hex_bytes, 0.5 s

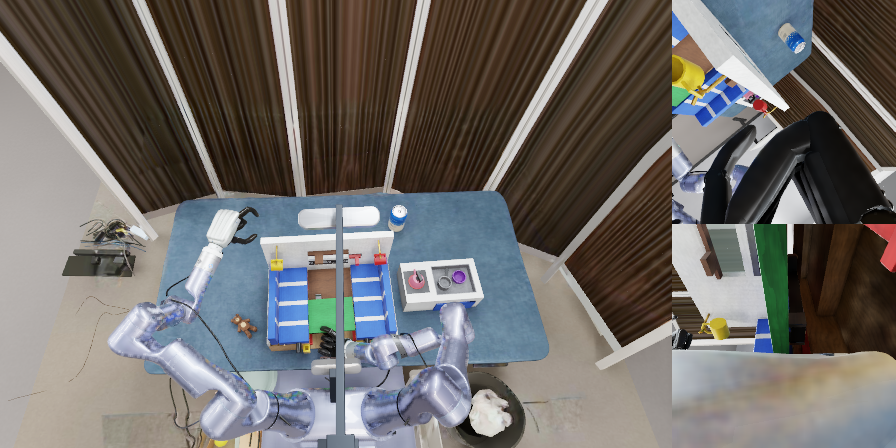R -49 1304 362, -57 1 82, -1 100 -3, 9, tips -15 97 114, -32 108 141, -31 77 88, -46 80 76, -61 81 63. L -241 1012 589, 87 45 22, 11 -61 78, 52, tips 22 87 123, 42 131 141, 32 81 73, 48 82 65, 64 82 55. Camera 1389, 0 86 51, 100 0 0

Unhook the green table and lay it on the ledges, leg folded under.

79F82A7637CE7B5826FFF8008008008008008008008008008008008008008008008008008008008008007C0800800800800800800800800800800800800800800800
